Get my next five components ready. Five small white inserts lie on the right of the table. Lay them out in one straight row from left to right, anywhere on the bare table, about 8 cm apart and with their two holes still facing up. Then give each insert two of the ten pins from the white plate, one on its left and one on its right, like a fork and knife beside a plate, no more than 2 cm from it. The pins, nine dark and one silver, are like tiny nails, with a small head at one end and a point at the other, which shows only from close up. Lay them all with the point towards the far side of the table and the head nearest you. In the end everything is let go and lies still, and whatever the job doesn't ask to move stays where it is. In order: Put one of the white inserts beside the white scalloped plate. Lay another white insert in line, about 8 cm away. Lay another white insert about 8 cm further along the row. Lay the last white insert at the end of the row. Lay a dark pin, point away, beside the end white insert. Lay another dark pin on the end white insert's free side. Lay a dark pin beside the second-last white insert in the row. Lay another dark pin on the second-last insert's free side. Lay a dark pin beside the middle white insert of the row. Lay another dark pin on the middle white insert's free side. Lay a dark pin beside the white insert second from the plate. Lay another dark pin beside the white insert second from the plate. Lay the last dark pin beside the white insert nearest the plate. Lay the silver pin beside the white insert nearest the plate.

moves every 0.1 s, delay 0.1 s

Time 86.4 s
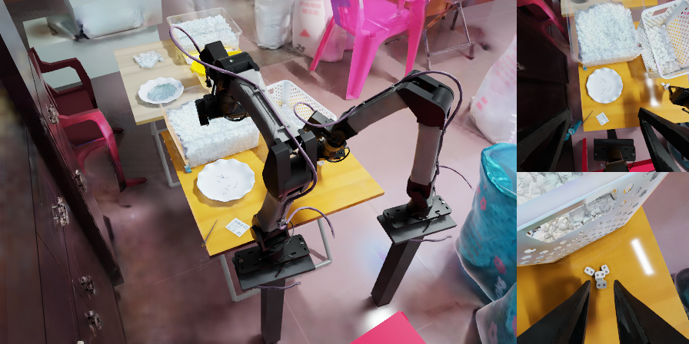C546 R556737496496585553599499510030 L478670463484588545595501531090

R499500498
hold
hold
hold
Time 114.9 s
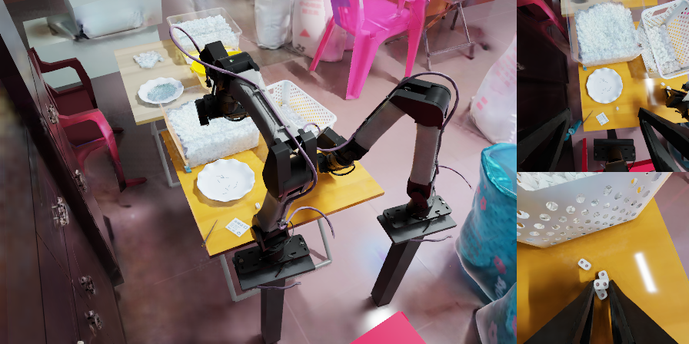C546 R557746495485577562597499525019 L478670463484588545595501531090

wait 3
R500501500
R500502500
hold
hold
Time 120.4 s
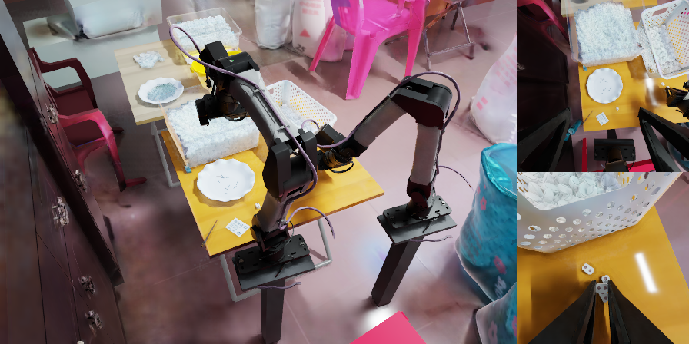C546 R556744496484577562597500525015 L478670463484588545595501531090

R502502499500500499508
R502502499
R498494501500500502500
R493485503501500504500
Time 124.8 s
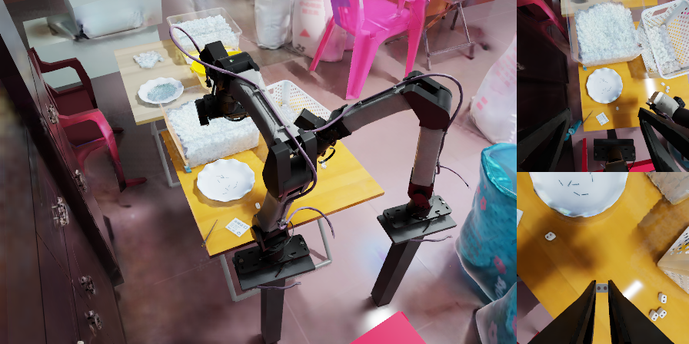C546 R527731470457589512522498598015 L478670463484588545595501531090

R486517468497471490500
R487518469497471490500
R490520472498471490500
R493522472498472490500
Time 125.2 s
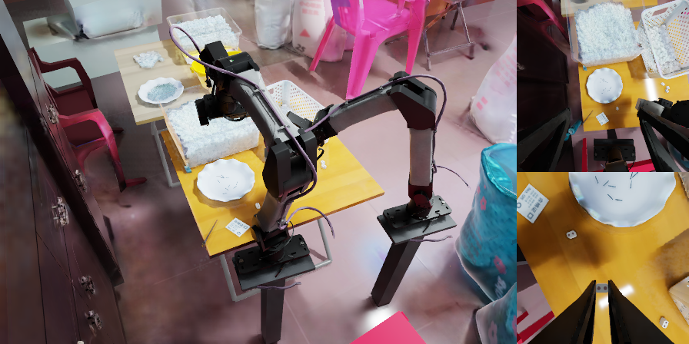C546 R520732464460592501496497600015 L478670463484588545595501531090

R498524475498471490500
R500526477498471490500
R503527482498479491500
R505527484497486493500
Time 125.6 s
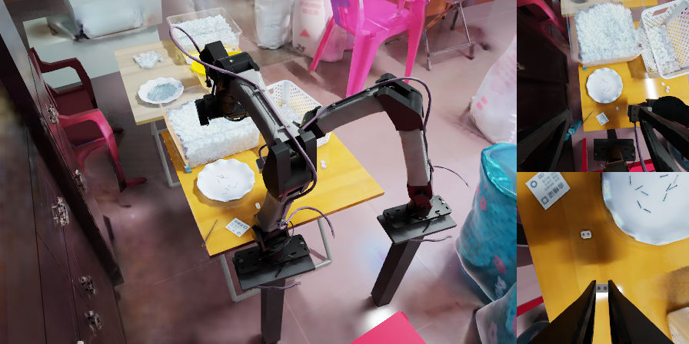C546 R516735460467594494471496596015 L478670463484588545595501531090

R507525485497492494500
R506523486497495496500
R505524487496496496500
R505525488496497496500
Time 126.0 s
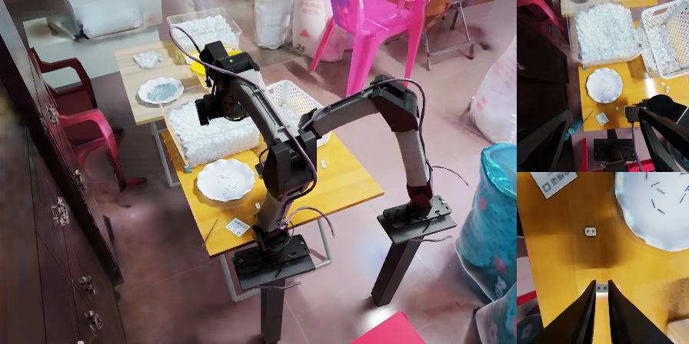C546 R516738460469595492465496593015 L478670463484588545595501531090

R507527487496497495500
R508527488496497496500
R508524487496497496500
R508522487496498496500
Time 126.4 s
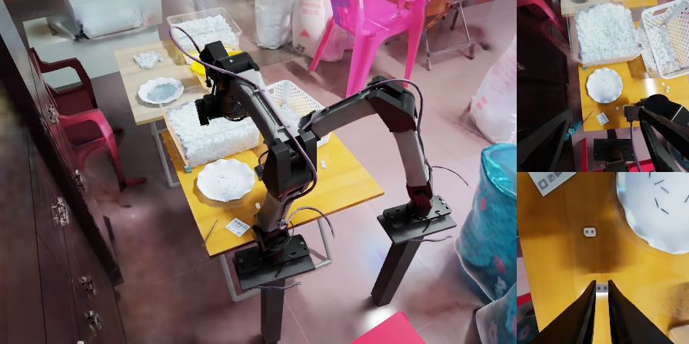C546 R516740459469595492464496593015 L478670463484588545595501531090

R507520488496498496500
R508520488496498495500
R508520487496498495500
R508520487496498495500
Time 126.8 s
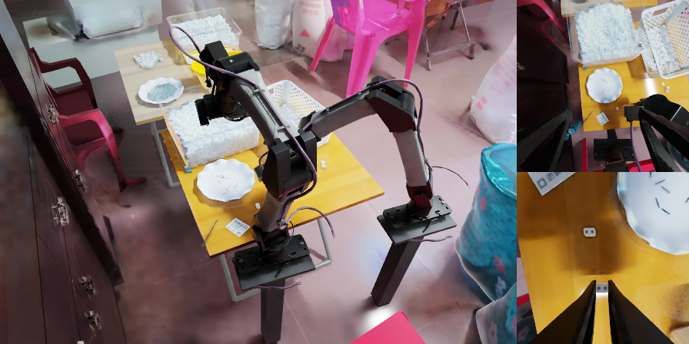C546 R516741459469595492464496593015 L478670463484588545595501531090

R508517489496498496500
R505510492497499497500
R501502497
hold
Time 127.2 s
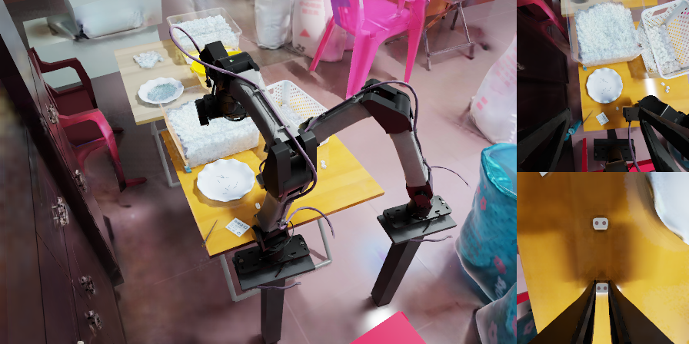C546 R518746457473596488462501592015 L478670463484588545595501531090

hold
hold
hold
R496493502501500502514
R492487503502500504514
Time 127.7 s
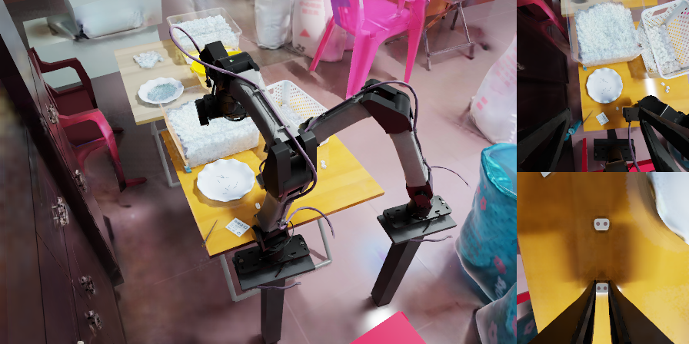C546 R518746456473596488462501592018 L478670463484588545595501531090

R489480504502500505509
R487474505502500506500
R491475504502500504500
R498478502501500502500
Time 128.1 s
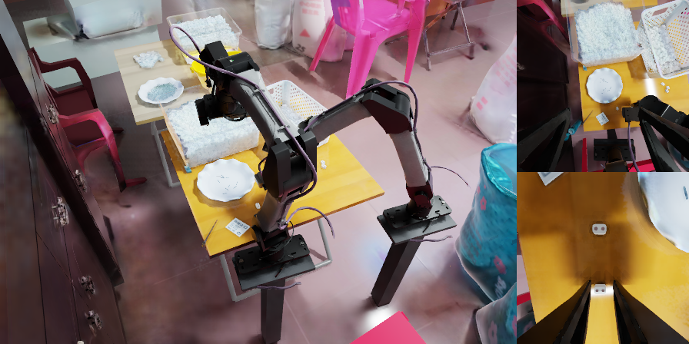C546 R516744457472595488462500592029 L478670463484588545595501531090

R510477506501498497500
R518474512502495494500
R525471523504492494500
R531472532505491494500
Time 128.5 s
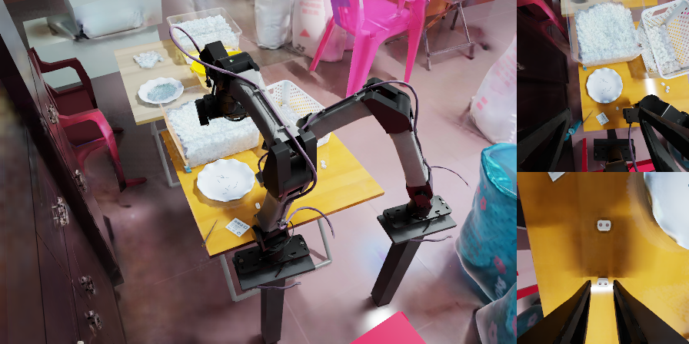C546 R519742457477596487459503591029 L478670463484588545595501531090

R527477528505493496500
R528481528505493496500
R530484529506492497500
R531484530506492497500
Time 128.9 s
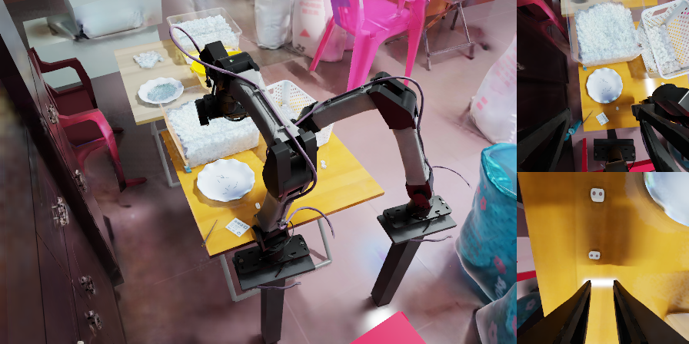C546 R526739464483598487453504588029 L478670463484588545595501531090

R536486535507492496500
R540489535506491495500
R541493531506491494500
R542494531506491493500
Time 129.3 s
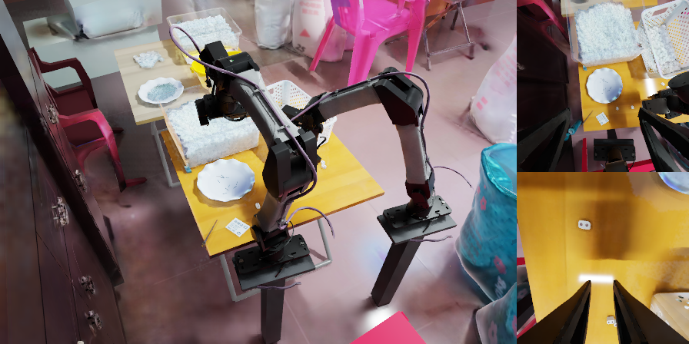C546 R534737474486598489448502585029 L478670463484588545595501531090

R542495531507490493500
R538494528506491494500
R536496525506491494500
R532496522506491494500
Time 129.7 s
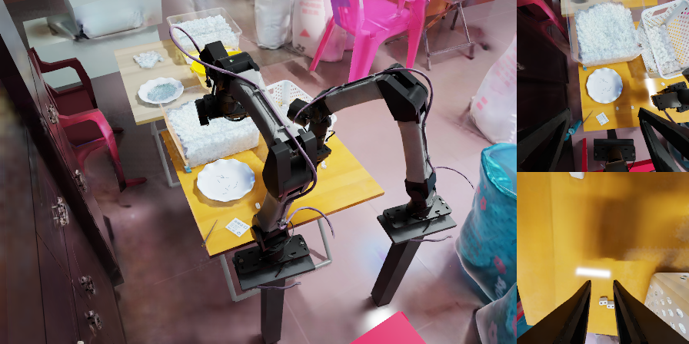C546 R544738483491599492442502582029 L478670463484588545595501531090

R529496518506492494500
R526496516505493495500
R521495511504495496500
R519496509504496496500
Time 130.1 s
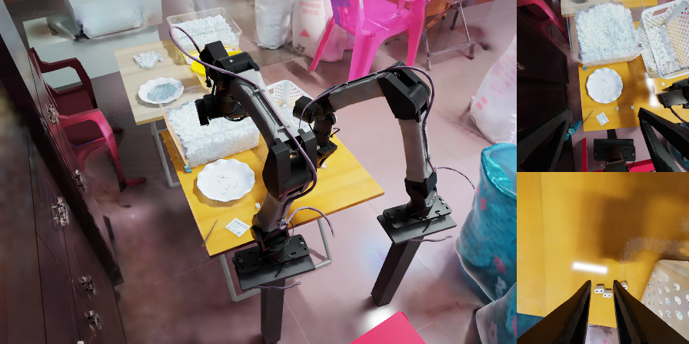C546 R549739488495600494437501578029 L478670463484588545595501531090

R517498508504496496500
R517499509504496496500
R516499510504497496500
R516500511505497496500
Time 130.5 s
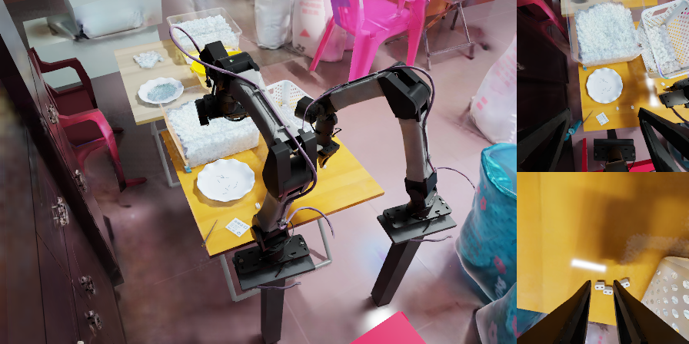C546 R551740489497600495434501575029 L478670463484588545595501531090

R516502510504497496500
R515502508504498496500
R513500507503499497500
R511499506503499497500
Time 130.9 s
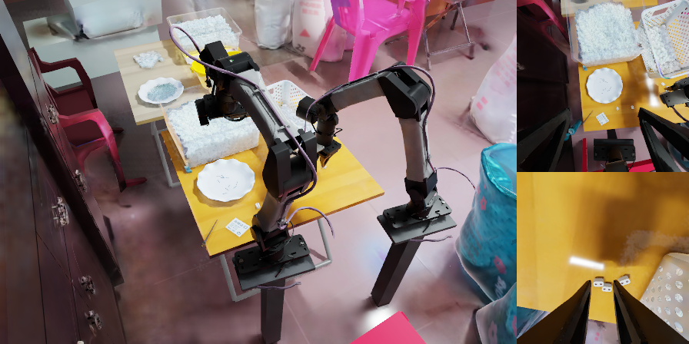C546 R553741491498600498432500573029 L478670463484588545595501531090

R511499505502500497500
R511499504502500497500
R511499504502500497500
R510498503501500497500
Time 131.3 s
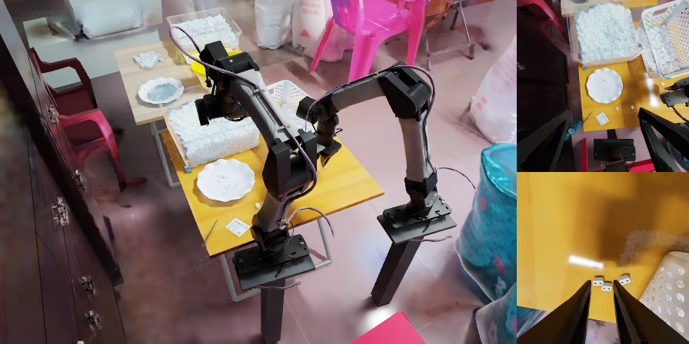C546 R554741491499600498431500573029 L478670463484588545595501531090

R506497503
R503496501
R501496499
R501496499
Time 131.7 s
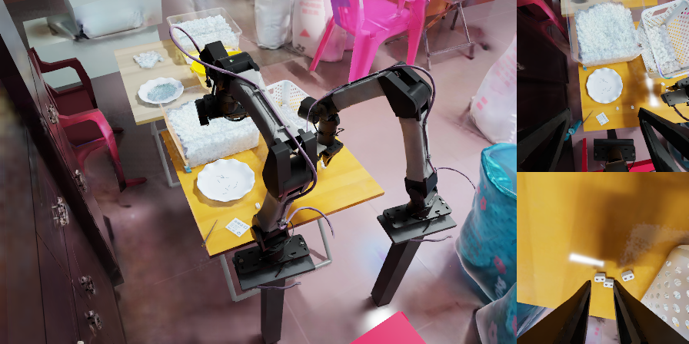C546 R556742492501600499431501573029 L478670463484588545595501531090

R499496499
R499497500
R498498500
R498499501
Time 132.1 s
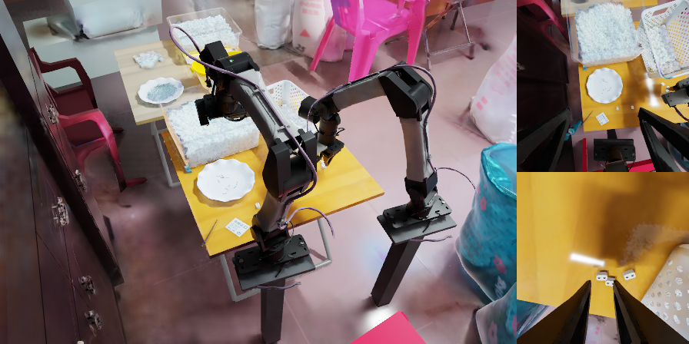C546 R556741492502600499431502573029 L478670463484588545595501531090

R498499501
R498499501
R498499501
R498499501
R498499501
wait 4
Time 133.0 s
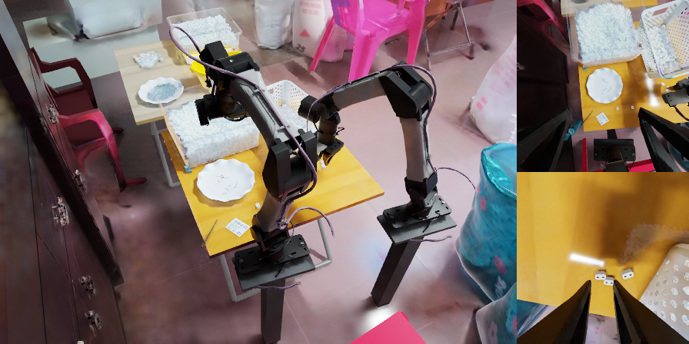C546 R556741492501600499431501573029 L478670463484588545595501531090

R501504498
R502507497
R503508497
R504511496
R504513496499499499500
R503511497
R501511499500499500500
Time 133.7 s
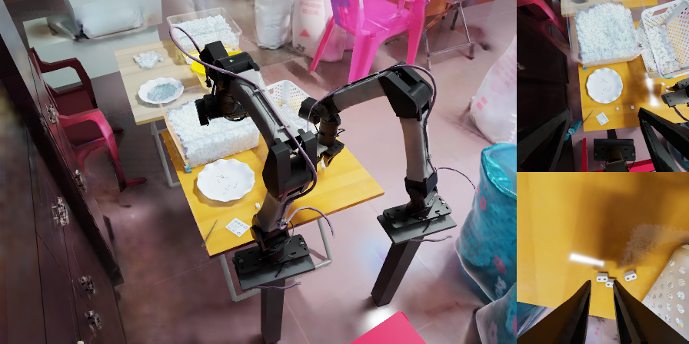C546 R556742492501600500431501572029 L478670463484588545595501531090

R500511499
R501511499
R502511498
R503511497
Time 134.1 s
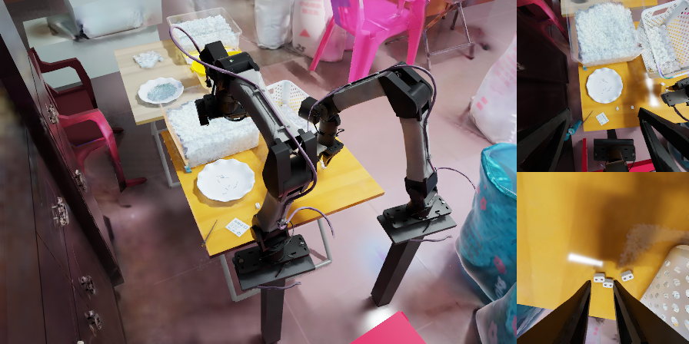C546 R555742492500600501431499572029 L478670463484588545595501531090

R503511497
R503511497
R504511497
R504510497
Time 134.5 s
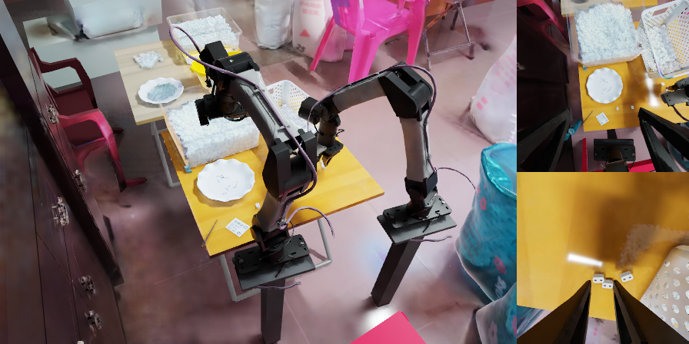C546 R555743493500600501431499572029 L478670463484588545595501531090

R503507497
R501503499
hold
hold
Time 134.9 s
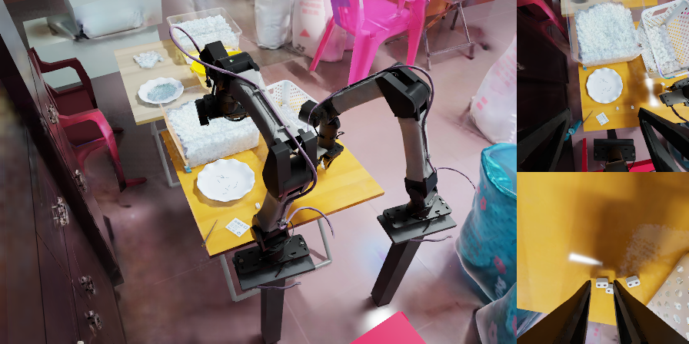C546 R556745492501600500431501572029 L478670463484588545595501531090

hold
R499501498
R499502497
R499504497
R500505497
R500505497
R499505498
R498504498
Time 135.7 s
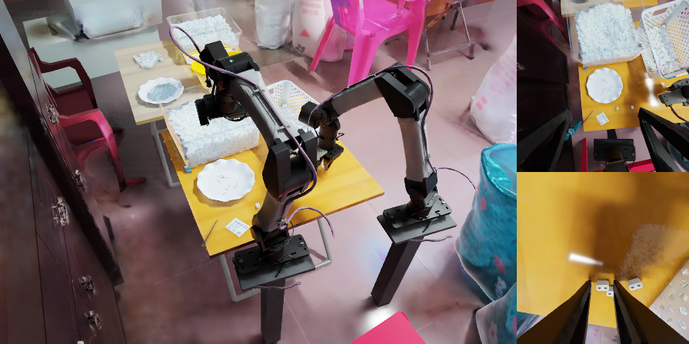C546 R556746492501600499431501572029 L478670463484588545595501531090

R498504499
R498503499
R498503498
R499503498
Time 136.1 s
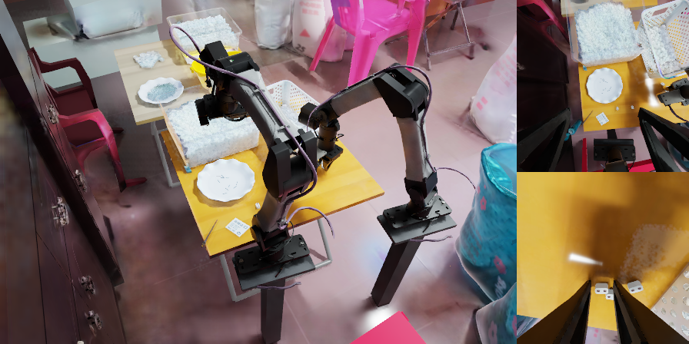C546 R556747492501600500430501572029 L478670463484588545595501531090

R499503498
R499503498
R499503498
R499503498
R499503498
R499503498
R499503498
R499503498
R499503498
R499503498
R499503498
R499503498
R499503498
R499503498
R499501498
R499499498
R499499498
R499499498
R499499498500499501495
R499499498500499501495
R499499498500499500495
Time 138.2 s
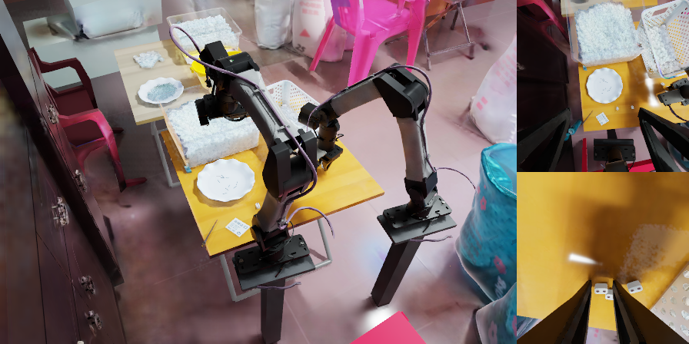C546 R556747492501600500431501572026 L478670463484588545595501531090

R500499497500500500495
R500499497500500500495
R501499498500500500495
R501499499500500500495
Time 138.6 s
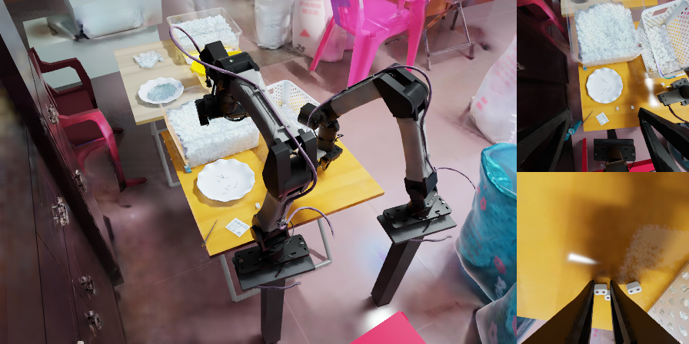C546 R556747492501600500430500572019 L478670463484588545595501531090

R501499499499500500495
R501499499500500500495
R501499499500500500495
R501499499500500500495
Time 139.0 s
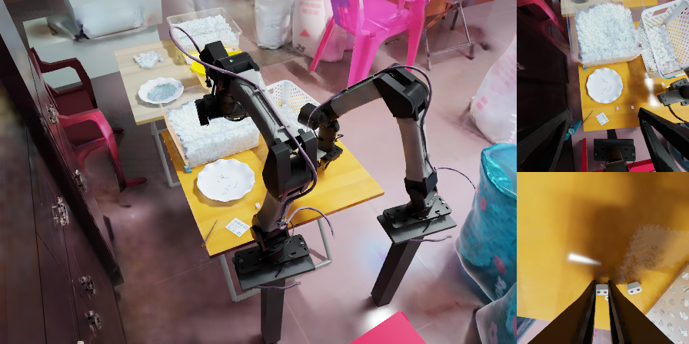C546 R556747492501600500430500572015 L478670463484588545595501531090

R501499499499500500495
R501499499499500500508
hold
R497493502501500502500
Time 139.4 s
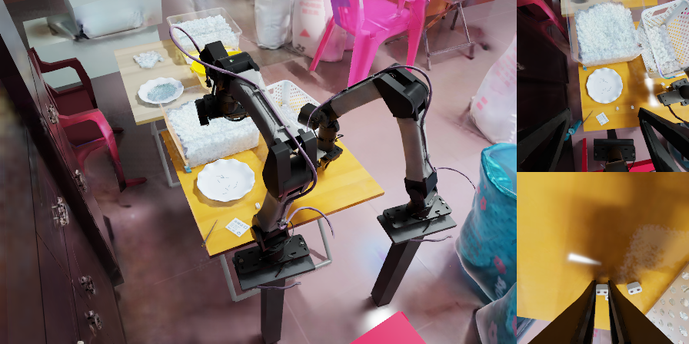C546 R556747492501600500430500572015 L478670463484588545595501531090

R494487505502500503500
R491480507503500504500
R489473510504500505500
R491473508503500504500
R493475506502500503500
R496480503
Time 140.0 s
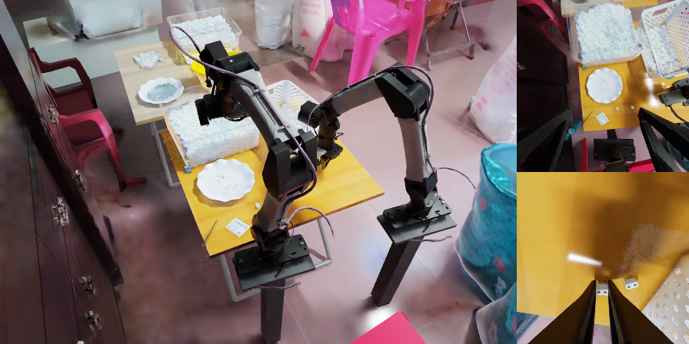C546 R555745492500600501430500572015 L478670463484588545595501531090

R499484500500501501500
R500485500500500500500
R500485500
R498485502
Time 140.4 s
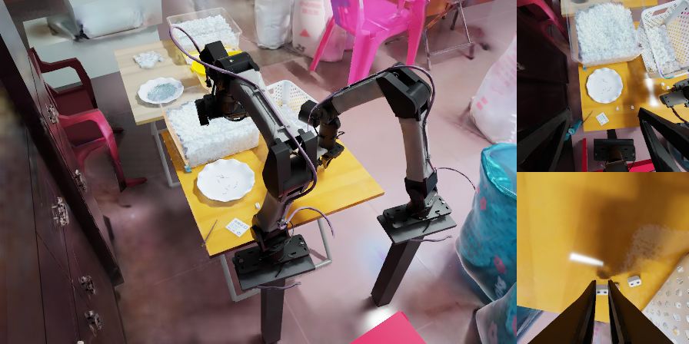C546 R557744491502600499430502572015 L478670463484588545595501531090

R496485504
R495486504502500503500
R495486505502500503500
R494486505502500503500
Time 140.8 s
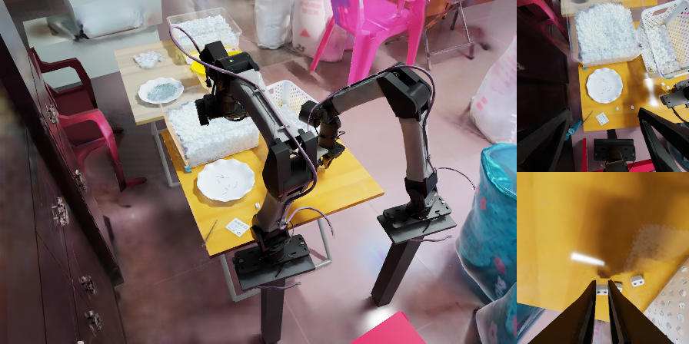C546 R557743490503600498430503572015 L478670463484588545595501531090

R495488505502501502500
R495491505
R497496503
hold
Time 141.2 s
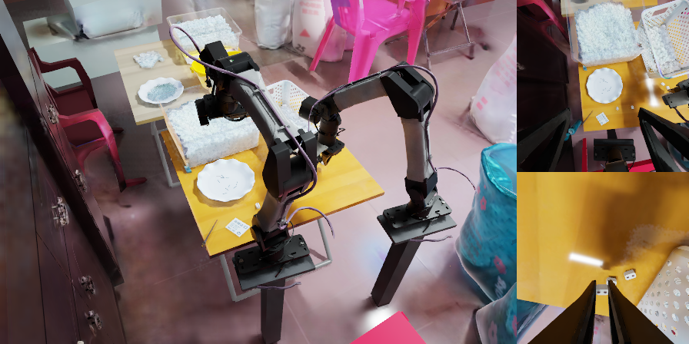C546 R556740491501600500430501572015 L478670463484588545595501531090

hold
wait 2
R495493495500504500500
R491486489500508500500
R482483478500511501500
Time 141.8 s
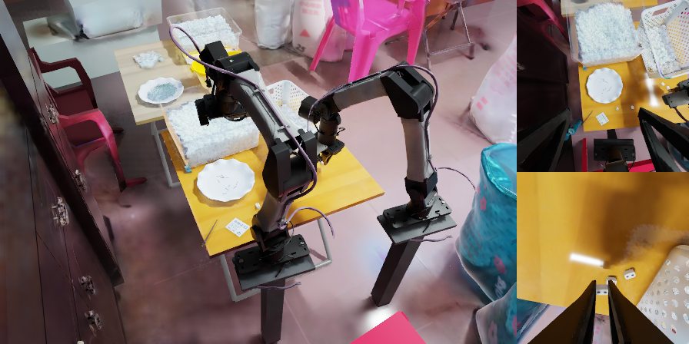C546 R556739491501600500432501573015 L478670463484588545595501531090

R478485470500513501500
R482491473499512500500
R482497472499512499500
R481499471499513499500
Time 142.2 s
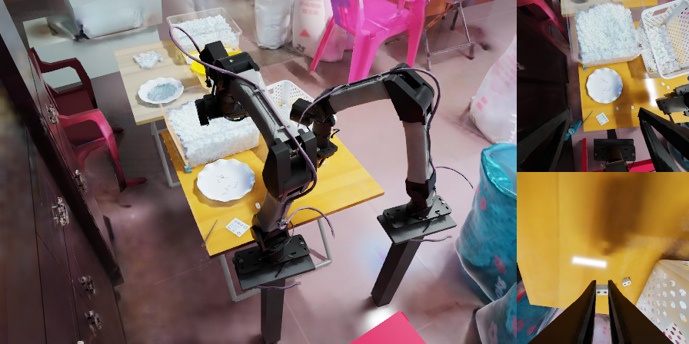C546 R548735482500600500438500579015 L478670463484588545595501531090

R478501469500513499500
R476506467500514499500
R478510470499515499500
R484514477499514498500
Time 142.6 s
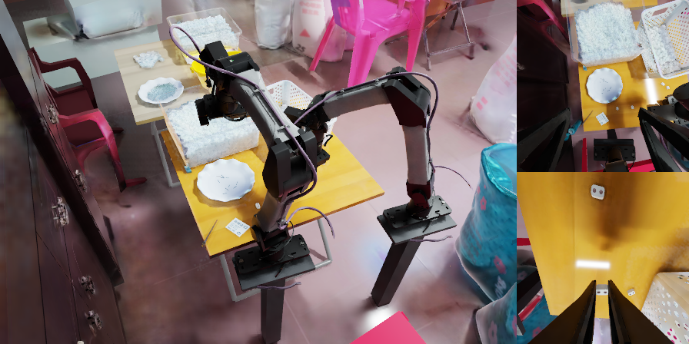C546 R540733471498600501446498584015 L478670463484588545595501531090

R487521482499514497500
R489525487499513498500
R489525489499512498500
R491525495500509499500
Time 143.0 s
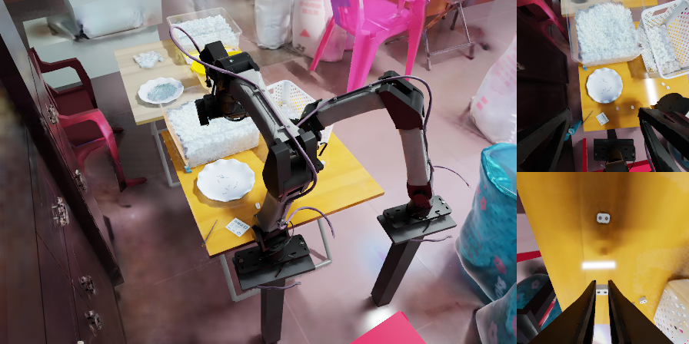C546 R537736465500600500456500590015 L478670463484588545595501531090

R494524498500506500500
R496522501500503500500
R498523500
R502525499
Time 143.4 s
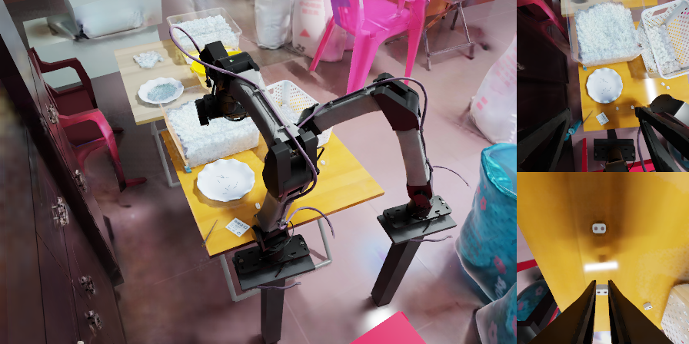C546 R534738464499600501461499592015 L478670463484588545595501531090

R504526499
R504525499
R503524499
R503522499
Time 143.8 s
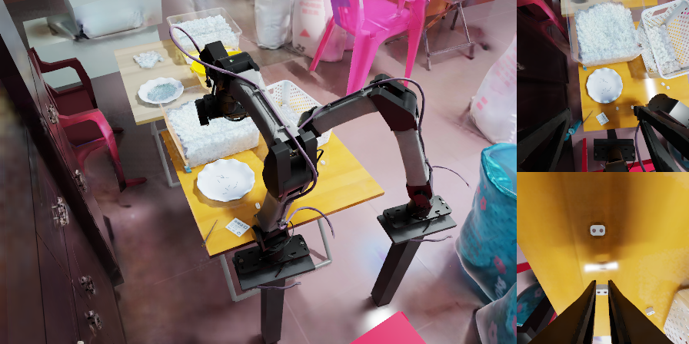C546 R534741464499600501462499592015 L478670463484588545595501531090

R504519499
R505518498
R505517498
R505517498
